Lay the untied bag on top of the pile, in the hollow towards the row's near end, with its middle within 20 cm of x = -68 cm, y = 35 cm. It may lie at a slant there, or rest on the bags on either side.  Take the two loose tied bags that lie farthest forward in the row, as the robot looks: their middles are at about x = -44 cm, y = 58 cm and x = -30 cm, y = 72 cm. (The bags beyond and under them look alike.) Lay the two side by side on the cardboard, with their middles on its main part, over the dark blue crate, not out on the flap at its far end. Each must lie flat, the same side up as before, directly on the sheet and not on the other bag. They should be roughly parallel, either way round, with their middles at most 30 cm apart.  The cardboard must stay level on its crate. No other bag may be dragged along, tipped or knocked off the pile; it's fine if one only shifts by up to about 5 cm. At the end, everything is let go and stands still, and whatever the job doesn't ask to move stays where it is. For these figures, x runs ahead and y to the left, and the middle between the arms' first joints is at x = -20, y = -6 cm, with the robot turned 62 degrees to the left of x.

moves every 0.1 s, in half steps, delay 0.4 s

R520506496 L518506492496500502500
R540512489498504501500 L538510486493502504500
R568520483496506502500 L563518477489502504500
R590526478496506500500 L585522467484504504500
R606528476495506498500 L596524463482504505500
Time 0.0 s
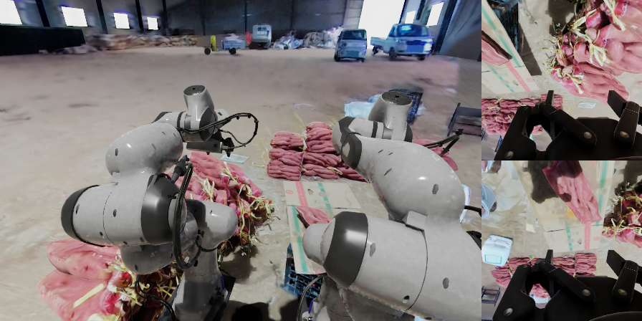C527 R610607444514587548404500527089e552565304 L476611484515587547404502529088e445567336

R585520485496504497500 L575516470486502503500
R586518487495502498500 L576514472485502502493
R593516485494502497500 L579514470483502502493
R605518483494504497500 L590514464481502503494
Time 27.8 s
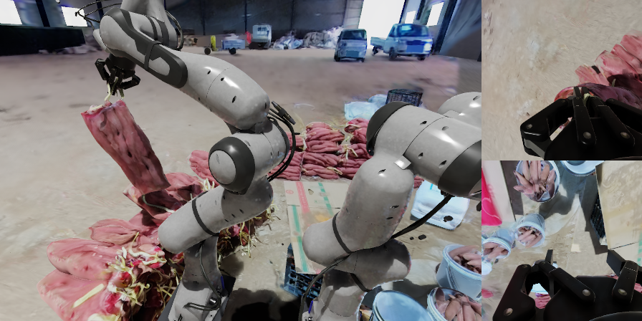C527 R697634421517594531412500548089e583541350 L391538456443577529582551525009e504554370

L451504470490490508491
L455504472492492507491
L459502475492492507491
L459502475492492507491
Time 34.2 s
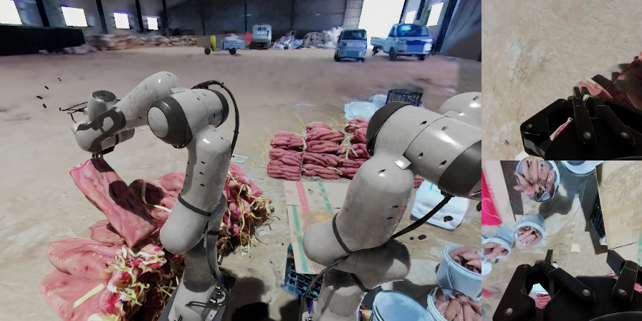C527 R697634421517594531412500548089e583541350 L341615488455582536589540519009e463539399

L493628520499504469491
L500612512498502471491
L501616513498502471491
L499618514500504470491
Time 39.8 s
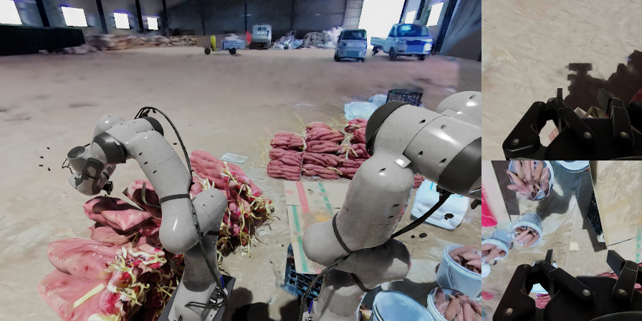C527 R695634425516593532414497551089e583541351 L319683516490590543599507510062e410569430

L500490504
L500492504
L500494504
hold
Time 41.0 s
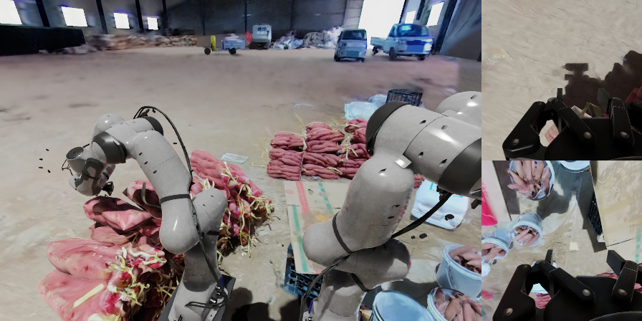C527 R695634425516593532413498550089e583541351 L320682516491590543599505510062e411569429

R441514571513514520500 L515414510496506502500
R433518581515516524500 L520406512495508503500
R427518584514518526500 L529424519489514504500
R427520584514518526500 L535448522484520504500
R429520583514518525500 L537468525482524505500
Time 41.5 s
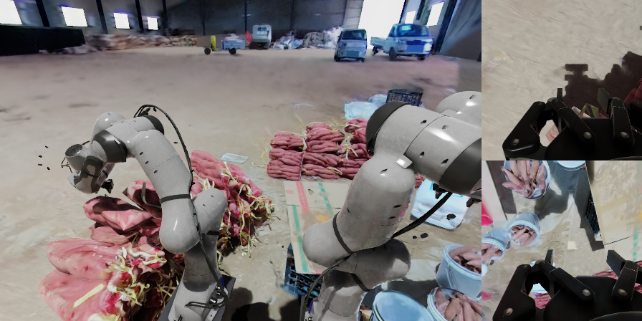C527 R691635432512593535415491551089e584541351 L321673518492589545600505507062e413566428

R449518560509516520500 L523486517484518504500
R450520559509516520500 L520490516483518507500
R448520563509518520500 L520490516482522508500
R438522571510520522500 L523484521480526509500
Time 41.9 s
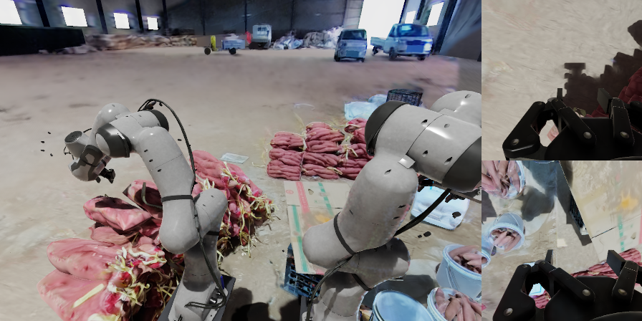C527 R682636442505591541419480554089e584541352 L326664522496590543600506497062e416562427

R451520557508516518500 L516486516484520509500
R448522559506518519500 L515486519484522509500
R445524558507518521500 L520486519482526510500
R436524565508520523500 L523484521482530510500
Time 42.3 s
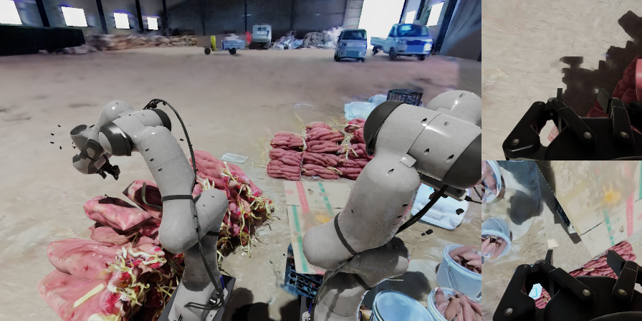C527 R674637451499589546424469557089e585540354 L331662526500592539599506485062e418562429

R449522553505518518500 L514488517484522509500
R444524552503518519500 L514488522484522509500
R438524553503520521500 L515488524482524510500
R429526558505522525500 L518488529482528510500
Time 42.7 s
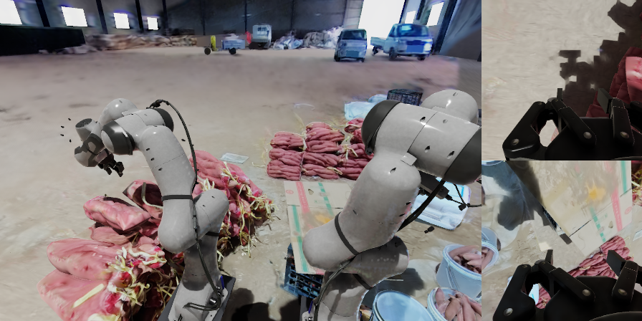C527 R664639461492586551431459559089e585540356 L337658530503594534595507471062e419562431

R444524547502518520500 L509492525485522510500
R440526545501518522500 L508494527485522510500
R436526545501520522500 L511496528485524510500
R424526549501522527500 L515494535482528510500
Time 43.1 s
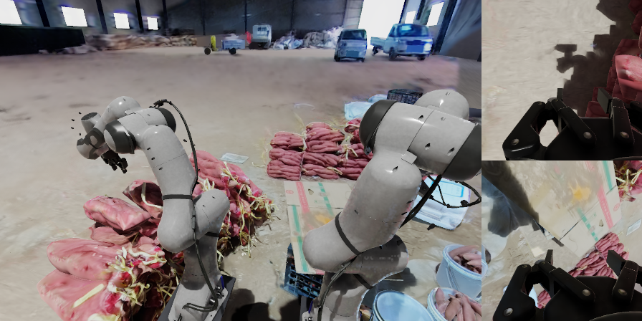C527 R655641468487583554439451562089e585540358 L342655534505596528591507459062e421562432

R439524538500518521500 L507498530485522510500
R435526536498518522500 L508496535485524510500
R431526536499520523500 L509496534485526510500
R419528540499522528500 L514492538483528511500
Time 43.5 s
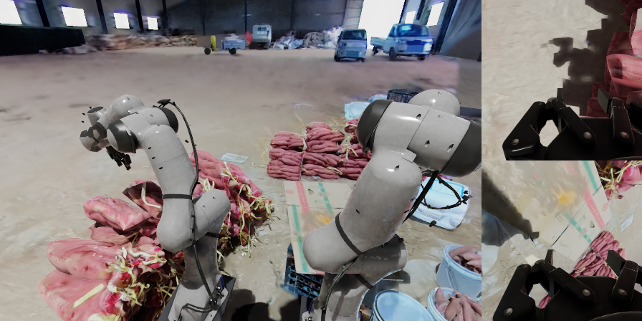C527 R647643474482581556446445564089e585540360 L347652536507597523585507448062e422563434

R436526533498518522500 L506496531487520509500
R432528531496518523500 L508496535487522509500
R429528532496520525500 L509496536485524510500
R418530534495522528500 L512492539483528511500
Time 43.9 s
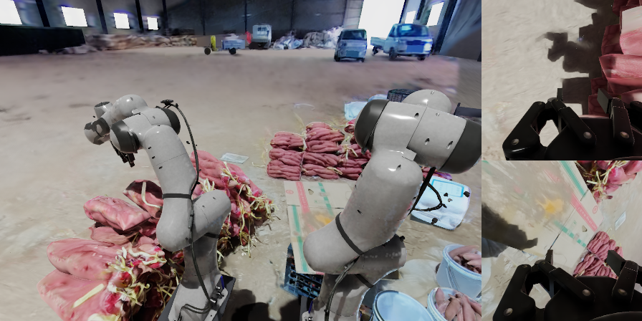C527 R635645480476578558458438566089e584540362 L352649541507598517576505436062e422565438

R435526527494518522500 L504496537488522511500
R432528526494520522500 L505496538488522511500
R428528526493522524500 L508498539489524513500
R417532528493524529500 L512496542487528514500
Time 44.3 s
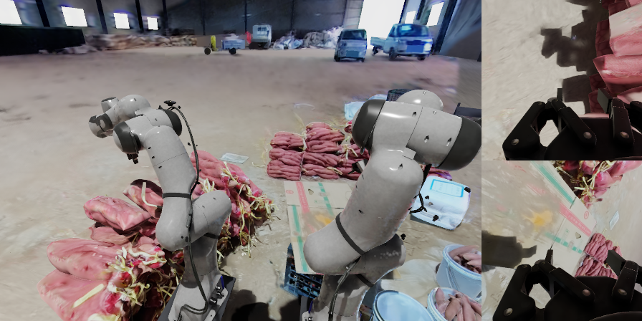C527 R626647484471575559467434568089e584540363 L356647544508599511569503427062e423567441

R434528521492520523500 L507500537489522513500e507542546
R431532520490520524500 L509500541489522513500
R427532520489522526500 L509502541490524515500
R416532521489524529500 L513500543488528516500
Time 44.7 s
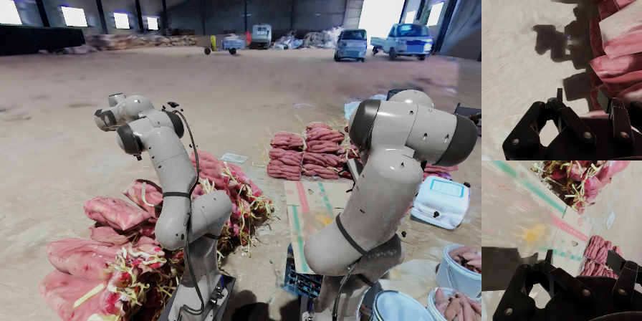C527 R615649488467572560479432570089e583540365 L361645549507600507558501419062e423570445

R433530514490520524500 L503504535490522515500
R432532513488520525500 L505504538491522516500
R426532511488522527500 L507506542494526517500
R415534512487524530500 L514506547492530518500
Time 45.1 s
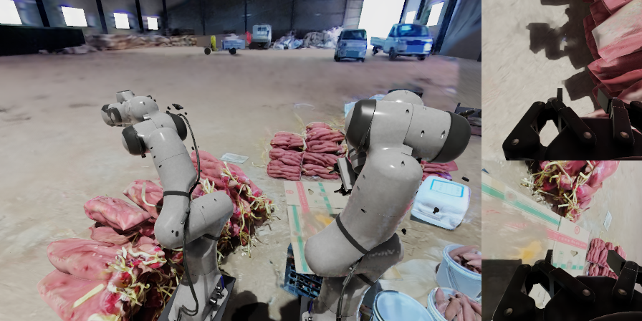C527 R603651491462570561492432573089e582540368 L366643554506600503547500412062e425573449

R406536511483524532500 L522508552495532519500
R403540510482524533500 L525510554495532519500
R409540509481524531500 L525510554496532518500
R410540506481526531500 L525514554497532520500
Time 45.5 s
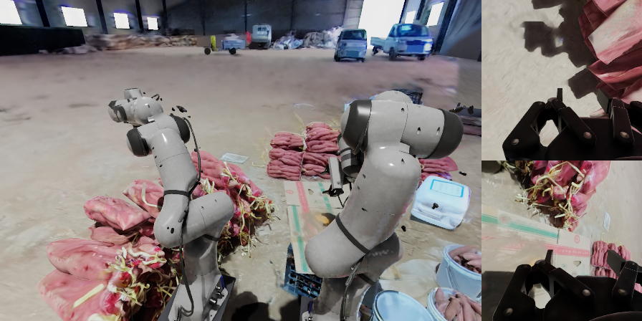C527 R592653493458566562505434575089e580540370 L371642558503600500534499406062e427576453

R410540506481526531500 L526516556499534519500
R413538504481526531500 L525516554501532518500
R411538504478526530500 L527518558503534519500
R410538502478526530500 L526520563507534521500
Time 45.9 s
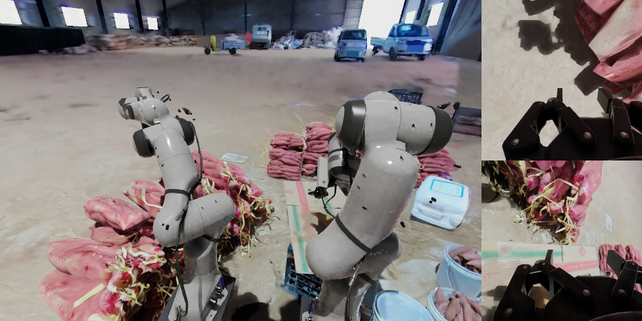C527 R578657495453563561521440577089e578540373 L377642565498600499517500401062e430579457

R414536502478526530500 L523522563509532520500
R413538500478526530500 L529526561509534520500
R413538500476528531500 L534530561509536520500
R420538501477526529500 L531528556508532518500
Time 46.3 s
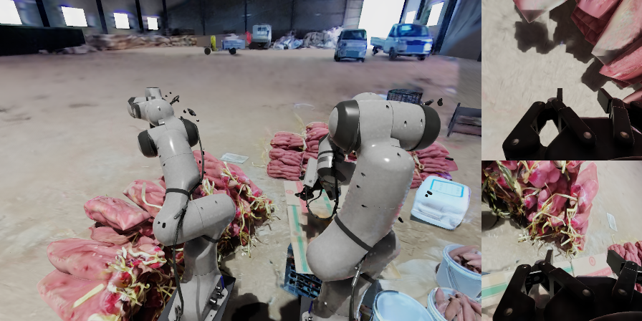C527 R564660496449560562536450579089e575541377 L384643571494600500499500400062e433581459

R418538500475526530500 L535528559508534518500
R415538499475528530500 L537528559509536520500
R423534501476526527500 L534526557508532518500
R420536503474528528500 L536528558510534518500
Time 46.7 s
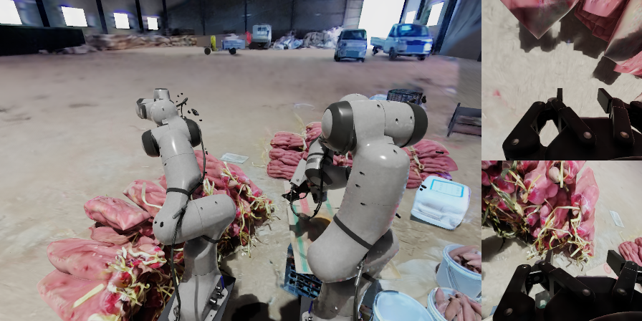C527 R549663496446557562552464578089e571541380 L391646579489599506479504402062e436581461

R416536505473528529500 L538528561511536519500
R426534507475528525500 L534526557510534518500
R422536507473528526500 L539528558510534518500
R417536507474528528500 L543528561510536518500
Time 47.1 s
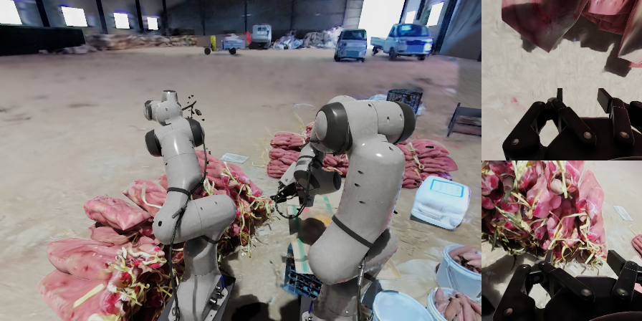C527 R538666495445555562561476575089e568542383 L397648585487599511464505407062e438582462

R424534508475526525500 L538526557510532518500
R421538505473526526500 L541528562510534518500
R422538507473528526500 L542528564511536517500
R426536507475526525500 L538526561511534517500
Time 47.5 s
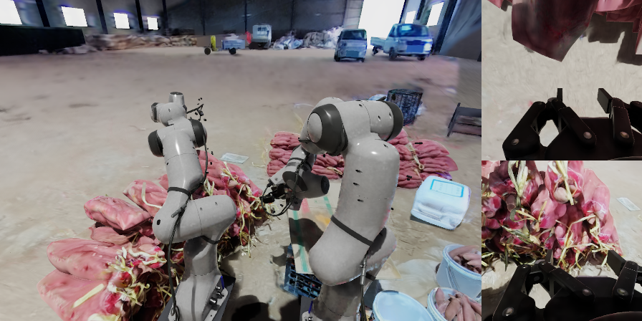C527 R526668495444554563571492570089e564543386 L404650592485597517448507415062e440583463

R440534508478522522500 L537524559511532517500
R456530508481518515500 L533522555510528515500
R470526507483516511500 L529518553509524513500
R477522508485516510500 L523516549509520513500
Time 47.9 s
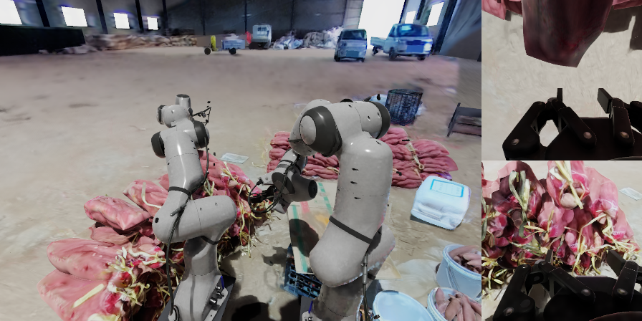C527 R514671494443552564577507563089e560544389 L411653599484596523433507426062e442585465

R481520506487514509500 L516514546509516511500
R484518504488512507500 L511512540509512511500
R490518503489510506500 L510512538509510509500
R493518504491510505500 L510512538509510509500
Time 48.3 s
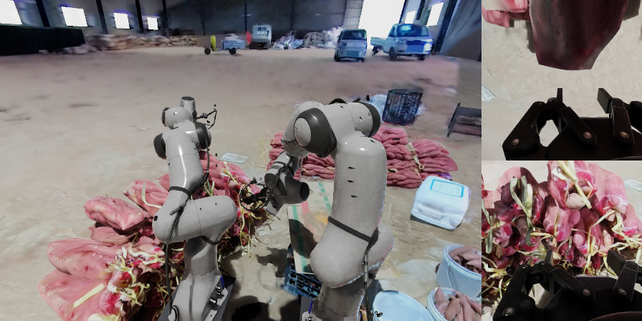C527 R508672495443552564579515559089e557546391 L416655603484595527423506436062e443587467

R495516503491510505500 L511512537509510509500
R495516503491508505500 L512512539508510510500
R495516503490508503500 L511512537508508510500
R495516503492506502500 L509510534508506510500e518526515
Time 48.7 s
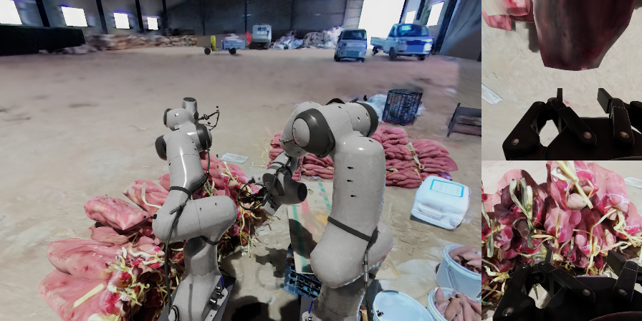C527 R507673495443552564580516558089e557546392 L418655605485594529420505440062e444588467

R498512505494504501500 L505510529507504508500
R503506505 L501508527507502508500
R506502506 L503506526507500505500
R506498503 L504508523507500505500
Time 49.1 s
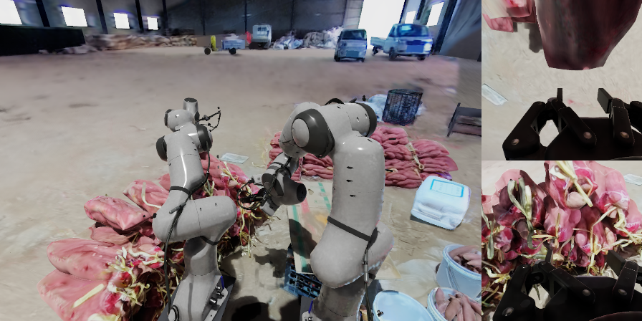C527 R506674494444553564581519555089e556546392 L419656607485594530417505444062e444590468

R504496500 L504508520506500503500
R501496497 L503508514
R500496496 L501504506
R498496496
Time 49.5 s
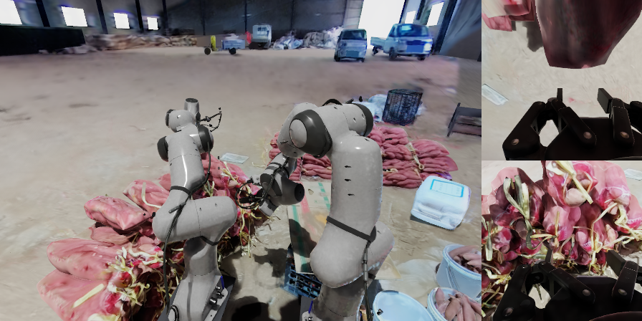C527 R506675495445554564582520554089e556547393 L419656609483593532417504445062e445591469

R500496496 L497496499
R501496497 L499496498
R501496497
R501496497 L500500496
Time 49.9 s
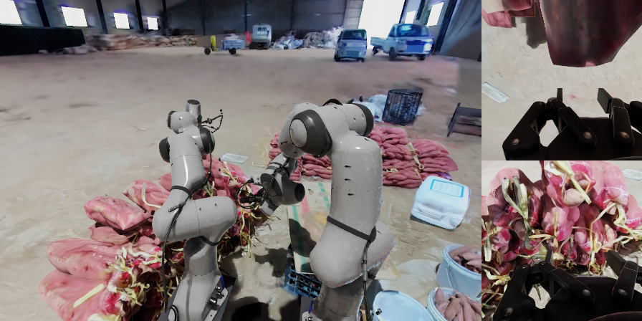C527 R506675495445554564582520554089e556547394 L420657611482592534416504445062e446592470

R501496497 L502502495
R501496497 L502502495
R501496497 L502502495
L502502495
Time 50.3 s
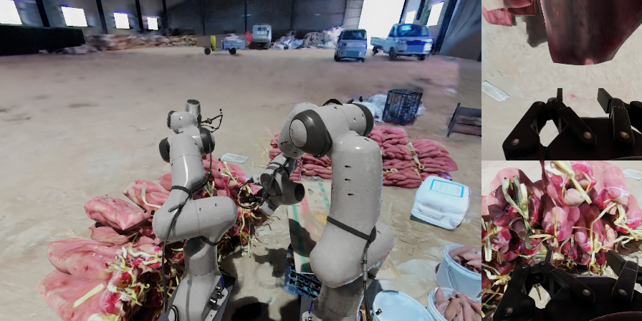C527 R506675495445554564582520554089e556547394 L420657611482592534417504445062e446592470

L502502495
L502502495
L502502495
R501502497 L500500496
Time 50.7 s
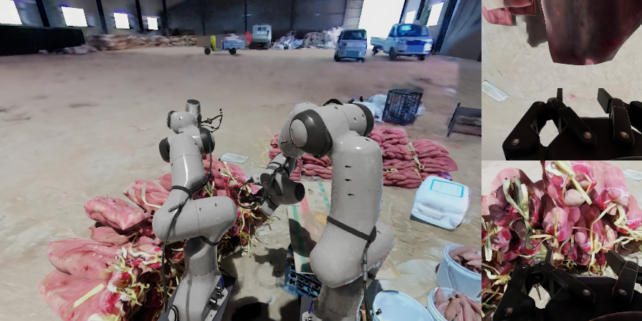C527 R506675495445554564582520554089e556547393 L420657611482592534417504444062e446592470

hold
hold
L501496497
L501496497
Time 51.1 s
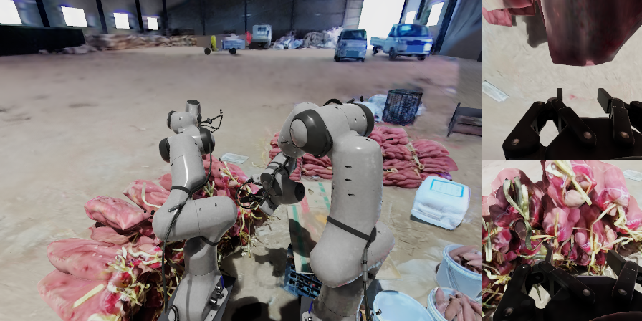C527 R506675495445554563582520554089e556547393 L420657611482592534417504445062e446592470

L501496497
hold
hold
hold
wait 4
